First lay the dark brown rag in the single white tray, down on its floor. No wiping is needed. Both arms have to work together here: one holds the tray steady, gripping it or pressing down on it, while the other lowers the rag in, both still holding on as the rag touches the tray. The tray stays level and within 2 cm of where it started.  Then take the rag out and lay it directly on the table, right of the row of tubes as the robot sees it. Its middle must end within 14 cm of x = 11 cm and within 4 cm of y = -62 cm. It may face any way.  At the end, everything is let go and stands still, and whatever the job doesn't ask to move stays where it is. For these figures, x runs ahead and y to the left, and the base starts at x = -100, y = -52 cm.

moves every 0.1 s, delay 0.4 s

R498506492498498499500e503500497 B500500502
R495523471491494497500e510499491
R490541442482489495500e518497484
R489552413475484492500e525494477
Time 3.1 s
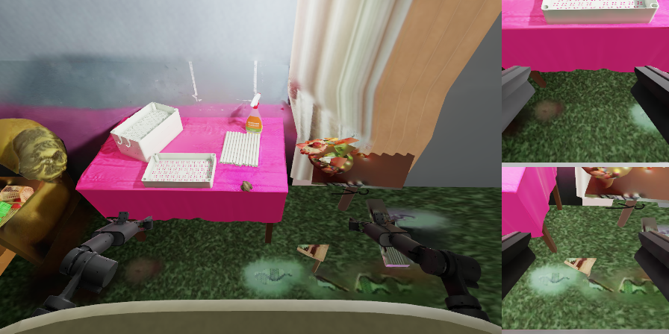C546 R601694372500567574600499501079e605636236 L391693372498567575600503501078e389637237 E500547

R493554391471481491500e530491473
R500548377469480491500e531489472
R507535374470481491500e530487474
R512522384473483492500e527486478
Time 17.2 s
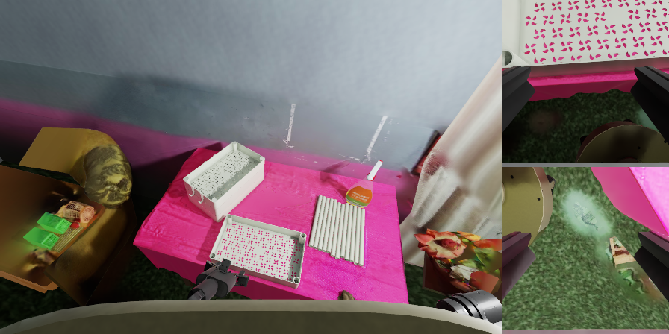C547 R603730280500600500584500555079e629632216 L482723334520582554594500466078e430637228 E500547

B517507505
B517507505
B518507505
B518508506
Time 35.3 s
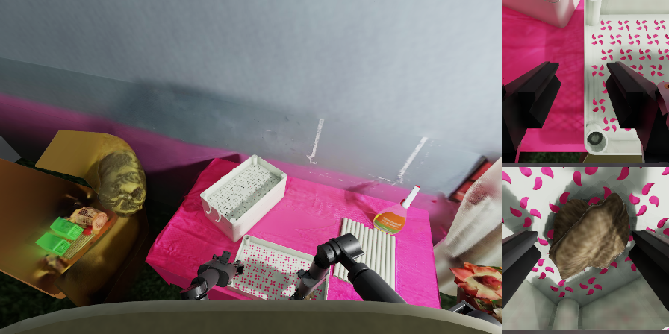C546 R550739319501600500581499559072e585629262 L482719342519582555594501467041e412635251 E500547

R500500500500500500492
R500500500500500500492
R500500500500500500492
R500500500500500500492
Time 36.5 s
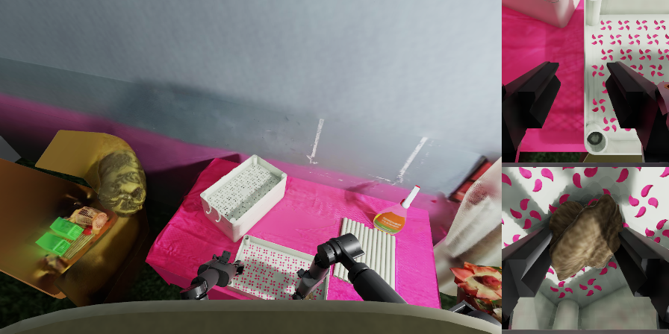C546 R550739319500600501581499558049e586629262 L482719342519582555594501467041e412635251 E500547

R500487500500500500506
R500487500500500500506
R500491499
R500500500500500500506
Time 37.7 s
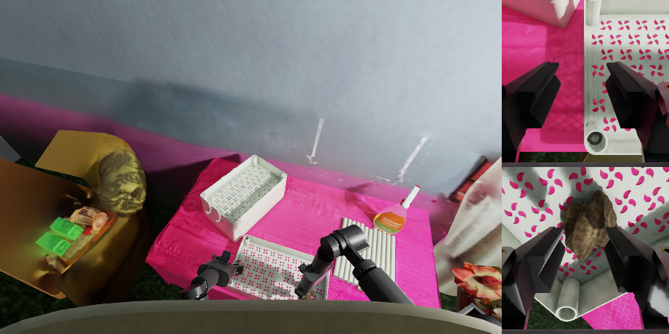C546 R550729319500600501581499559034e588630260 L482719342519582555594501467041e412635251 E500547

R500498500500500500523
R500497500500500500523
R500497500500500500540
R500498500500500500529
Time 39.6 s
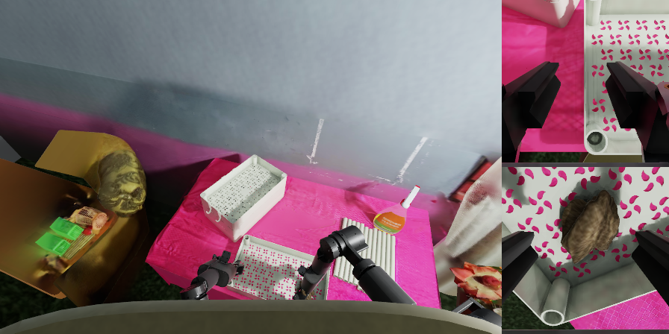C546 R551732319500600500570500571076e589629262 L482719342519582555594501467041e412635251 E500547

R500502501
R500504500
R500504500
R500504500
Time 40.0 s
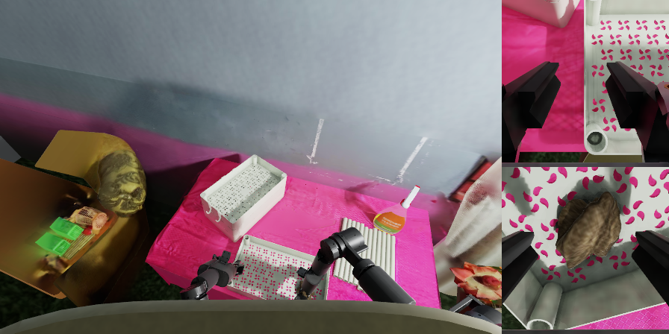C546 R551734320500600500566500575076e590629263 L482719342519582555594501467041e412635251 E500547

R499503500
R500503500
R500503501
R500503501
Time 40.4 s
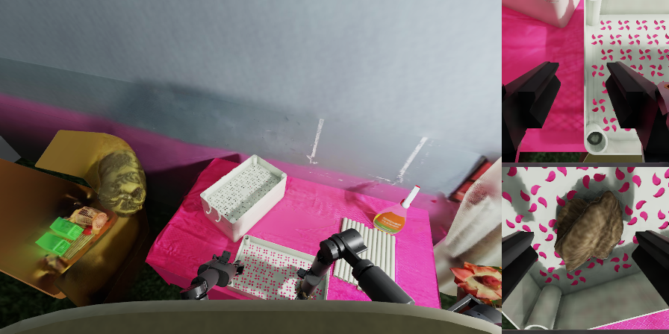C546 R551736319500600500566500575076e589629264 L482719342519582555594501467041e412635251 E500547

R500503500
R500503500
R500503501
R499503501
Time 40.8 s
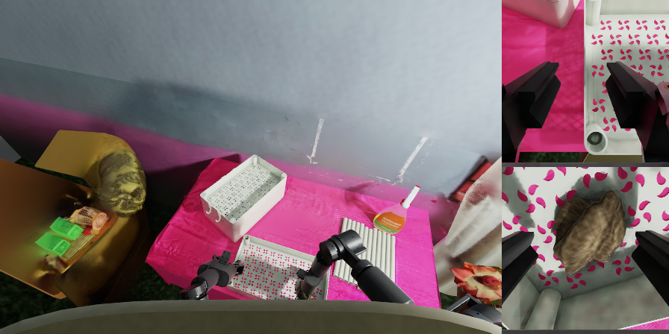C546 R551737319500600500566500575076e589629264 L482719342519582555594501467041e412635251 E500547

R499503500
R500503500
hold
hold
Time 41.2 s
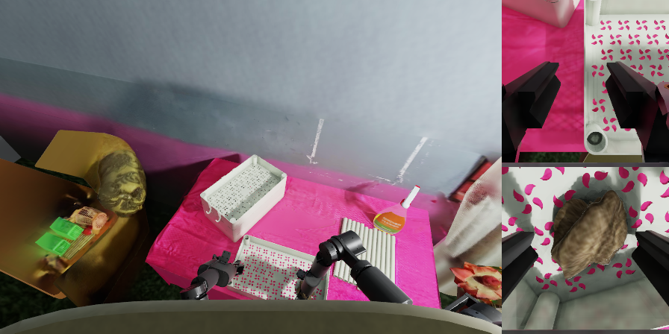C546 R551739320500600500566500575076e588629264 L482719342519582555594501467041e412635251 E500547

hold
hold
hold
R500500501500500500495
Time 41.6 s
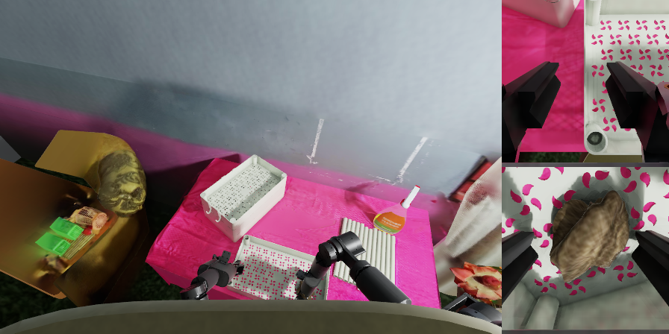C546 R551739320500600500566500576076e588629264 L482719342519582555594501467041e412635251 E500547

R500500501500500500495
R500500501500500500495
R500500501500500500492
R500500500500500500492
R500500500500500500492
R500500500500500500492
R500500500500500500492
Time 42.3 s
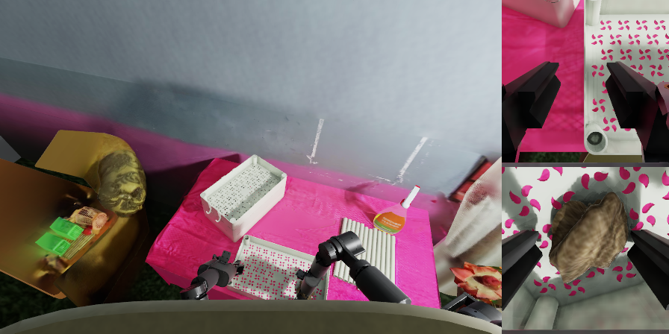C546 R551739320500600500566500576070e588628265 L482719342519582555594501467041e412635251 E500547

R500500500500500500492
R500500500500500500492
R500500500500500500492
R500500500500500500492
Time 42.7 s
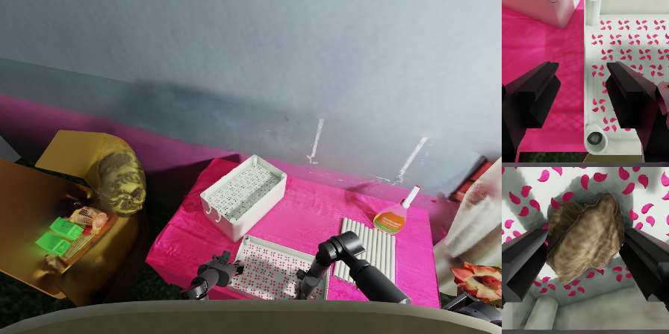C546 R551739320500600500566500576057e588628265 L482719342519582555594501467041e412635251 E500547

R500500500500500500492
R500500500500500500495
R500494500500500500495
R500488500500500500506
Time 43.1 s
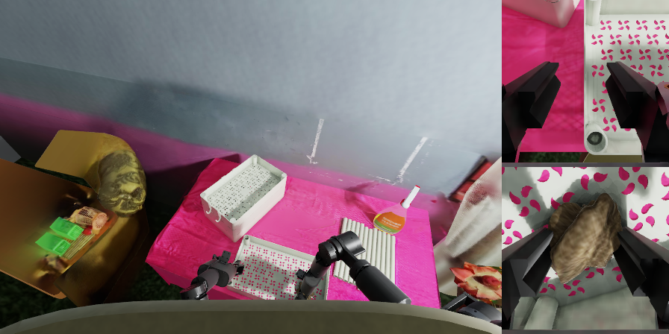C546 R551739320499600500566500576048e588628265 L482719342519582555594501467041e412635251 E500547

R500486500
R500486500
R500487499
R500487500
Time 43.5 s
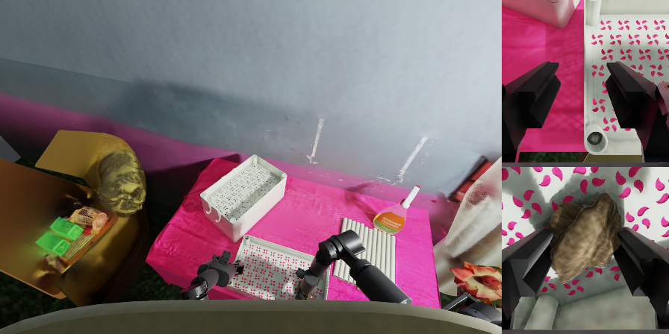C546 R550737321499600501565500576048e588629264 L482719342519582555594501467041e412635251 E500547

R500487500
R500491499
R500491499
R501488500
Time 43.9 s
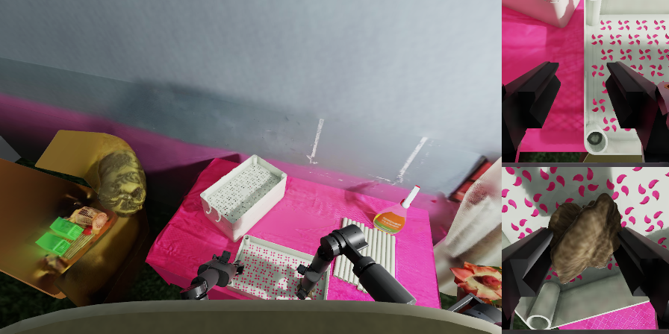C546 R550731321499600501565499576048e590629264 L482719342519582555594501467041e412635251 E500547

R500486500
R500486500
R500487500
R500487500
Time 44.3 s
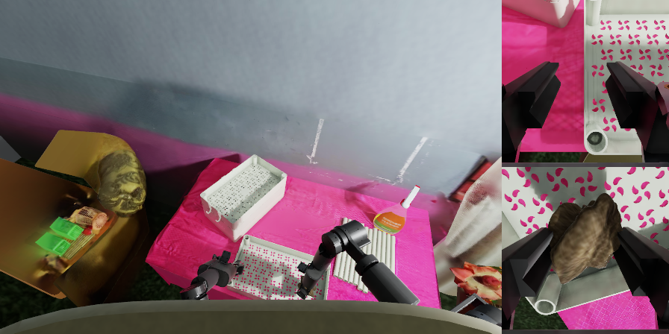C546 R550726321499600501565500576048e591629263 L482719342519582555594501467041e412635251 E500547

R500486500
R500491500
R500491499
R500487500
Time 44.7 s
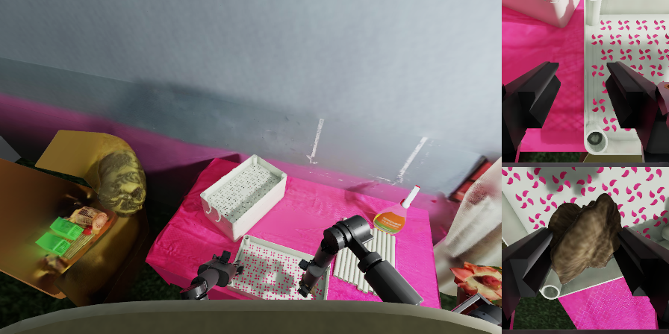C546 R550720321499600501565500576048e592629263 L482719342519582555594501467041e412635251 E500547

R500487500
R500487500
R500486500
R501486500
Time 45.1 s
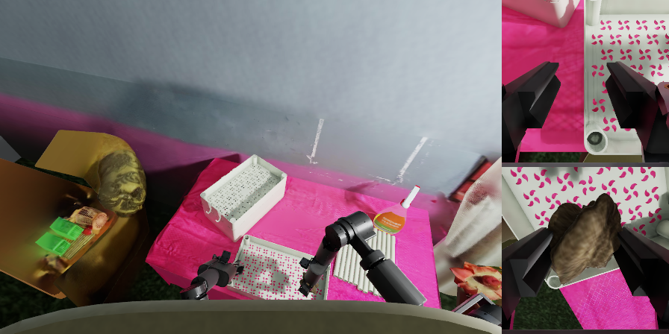C546 R550715321499600501565500576048e593629264 L482719342519582555594501467041e412635251 E500547

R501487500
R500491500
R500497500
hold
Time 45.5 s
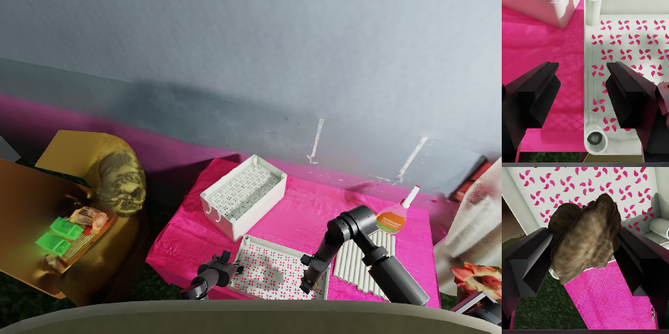C546 R550710321499600501565500576048e593629264 L482719342519582555594501467041e412635251 E500547

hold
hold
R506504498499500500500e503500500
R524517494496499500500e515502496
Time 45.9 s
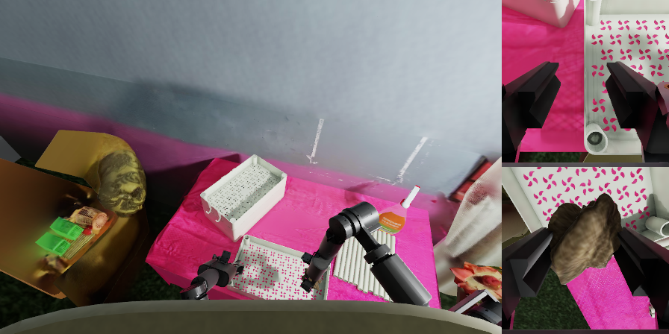C546 R551707321499600501565500576048e595629264 L482719342519582555594501467041e412635251 E500547

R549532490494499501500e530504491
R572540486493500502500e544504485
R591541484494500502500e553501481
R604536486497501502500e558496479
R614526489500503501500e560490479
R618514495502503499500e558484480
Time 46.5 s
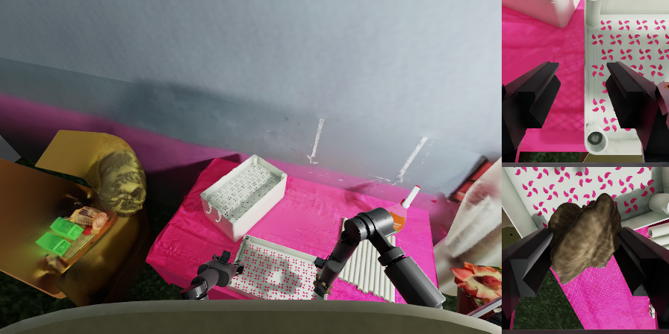C546 R566716318498600494564506577048e603629262 L482719342519582555594501467041e412635251 E500547

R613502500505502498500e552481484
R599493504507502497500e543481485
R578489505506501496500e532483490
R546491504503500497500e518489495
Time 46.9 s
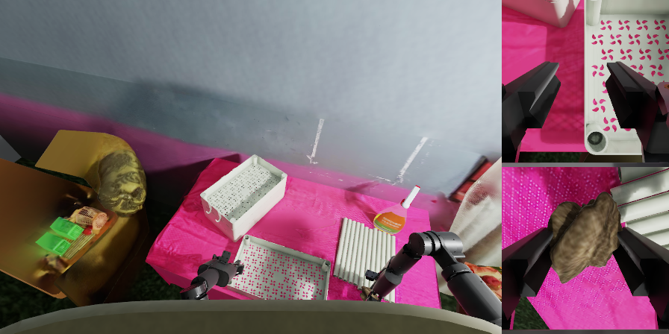C546 R611730313495599491564510576048e627627253 L482719342519582555594501467041e412635251 E500547

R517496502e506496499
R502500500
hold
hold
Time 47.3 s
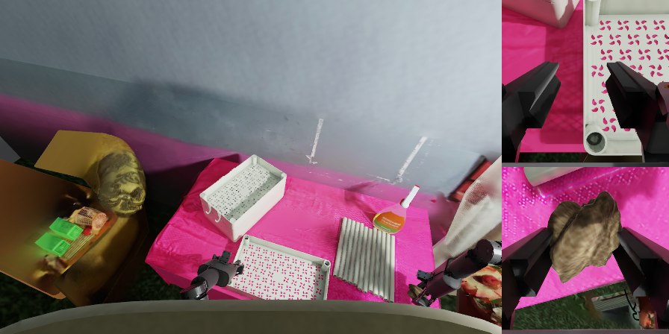C546 R649727315500600499565501576048e644620248 L482719342519582555594501467041e412635251 E500547

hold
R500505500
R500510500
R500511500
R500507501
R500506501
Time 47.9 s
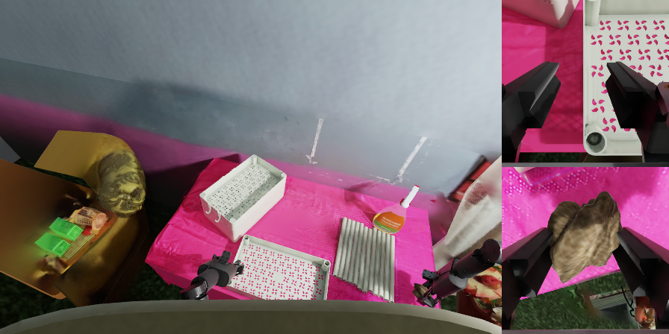C546 R651728315500600500565500576048e645619248 L482719342519582555594501467041e412635251 E500547

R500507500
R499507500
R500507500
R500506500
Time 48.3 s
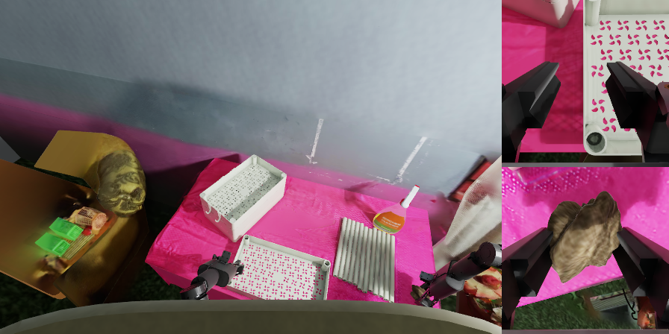C546 R651731315500600500565500576048e643620249 L482719342519582555594501467041e412635251 E500547

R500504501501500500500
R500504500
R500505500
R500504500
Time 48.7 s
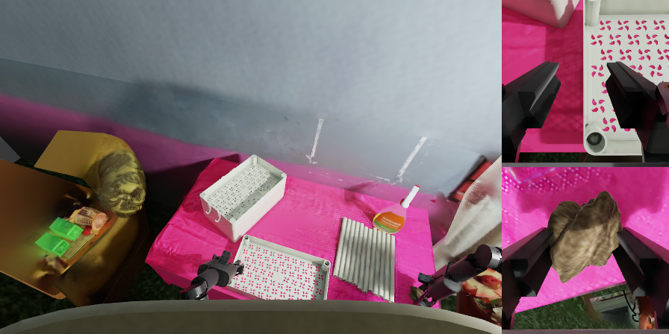C546 R651734315500600500565500576048e642621250 L482719342519582555594501467041e412635251 E500547

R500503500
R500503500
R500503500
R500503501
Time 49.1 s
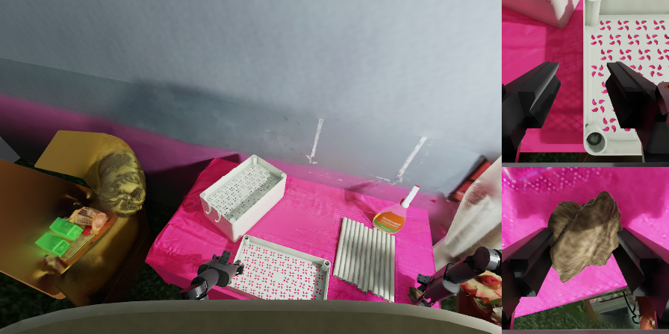C546 R651736315500600500565500576048e641621250 L482719342519582555594501467041e412635251 E500547

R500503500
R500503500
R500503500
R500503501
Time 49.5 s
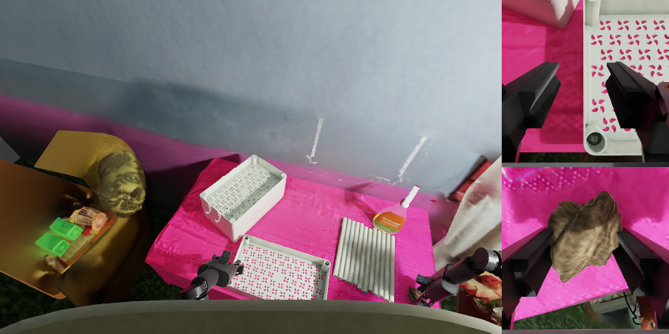C546 R652737315500600500566500576048e640622251 L482719342519582555594501467041e412635251 E500547

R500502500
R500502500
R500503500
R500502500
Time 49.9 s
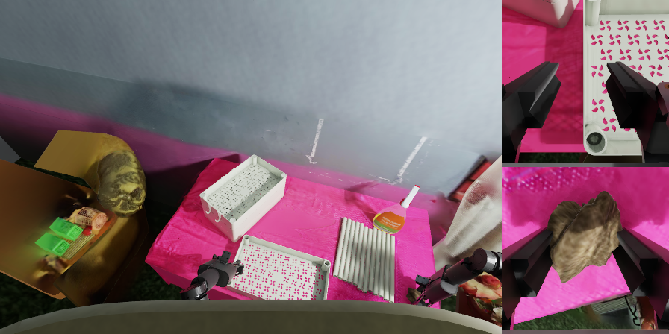C546 R652738315500600500566500576048e640622252 L482719342519582555594501467041e412635251 E500547

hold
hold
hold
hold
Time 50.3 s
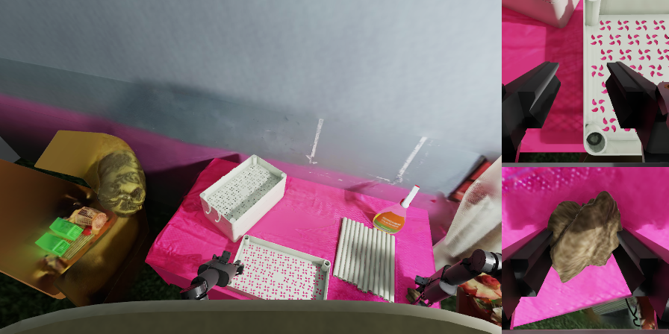C546 R652739315500600500566500576048e639622252 L482719342519582555594501467041e412635251 E500547

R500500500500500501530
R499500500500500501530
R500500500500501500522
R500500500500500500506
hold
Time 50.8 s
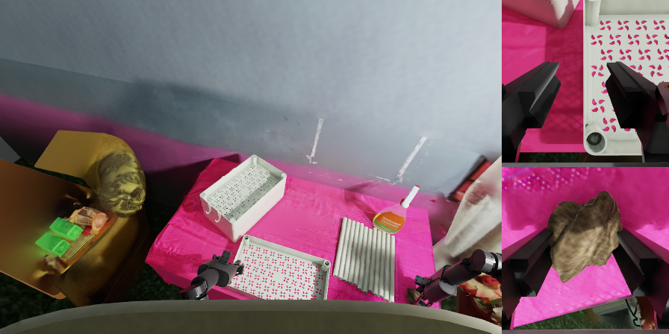C546 R652740315500600500565500576051e639622252 L482719342519582555594501467041e412635251 E500547

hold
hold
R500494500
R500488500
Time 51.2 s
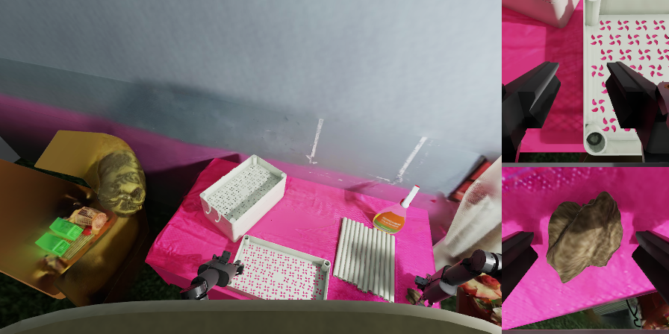C546 R651740315500600500565500576077e639622252 L482719342519582555594501467041e412635251 E500547

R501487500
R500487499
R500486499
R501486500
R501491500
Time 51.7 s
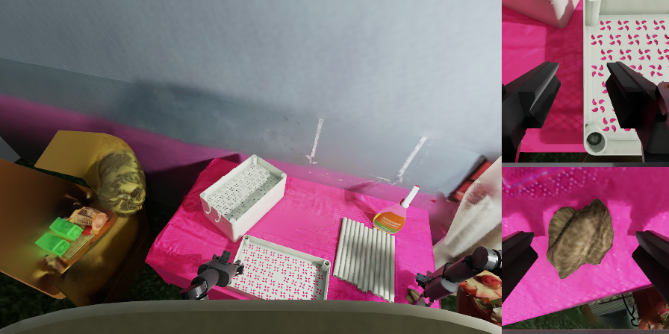C546 R651736316500600501565499576077e641621251 L482719342519582555594501467041e412635251 E500547

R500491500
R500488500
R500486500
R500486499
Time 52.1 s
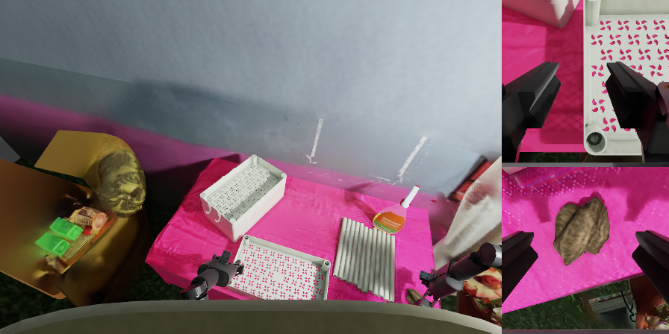C546 R651731316500600501565499576077e643620249 L482719342519582555594501467041e412635251 E500547

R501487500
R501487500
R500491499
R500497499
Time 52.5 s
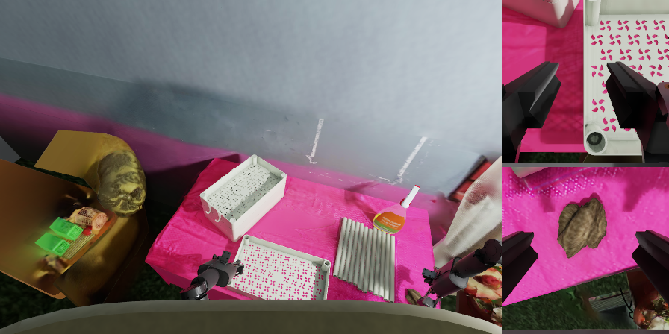C546 R651725316500600501565499576077e646619248 L482719342519582555594501467041e412635251 E500547

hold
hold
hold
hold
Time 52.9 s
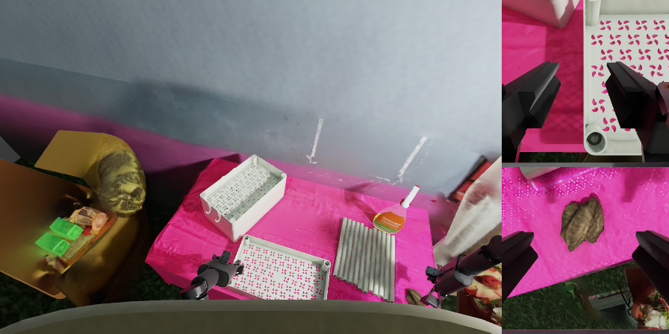C546 R651721316500600501565499576077e648618247 L482719342519582555594501467041e412635251 E500547

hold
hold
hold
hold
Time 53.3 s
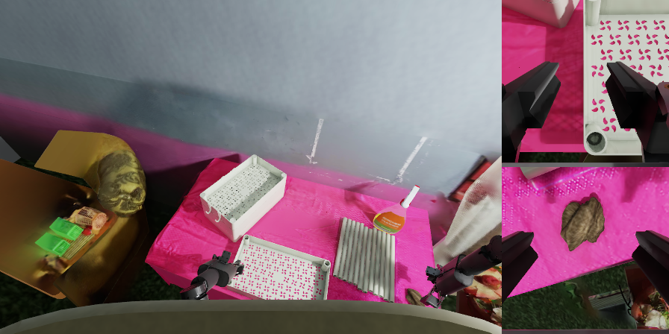C546 R651721315500600501565499576077e648618246 L482719342519582555594501467041e412635251 E500547

hold
hold
hold
hold
